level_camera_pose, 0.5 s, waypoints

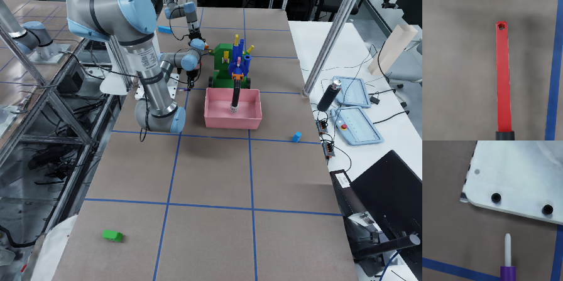R -145 965 1087, -23 97 -4, -16 0 99, 13. L -93 966 1491, 18 96 -21, -98 16 -11, 17. Camera 1012, 0 82 57, 100 0 0
R464741522477597496484500599013 L477741623518596479402516489017

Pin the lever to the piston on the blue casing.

R472735521485599501495499600000 L477741623517596479402516489000
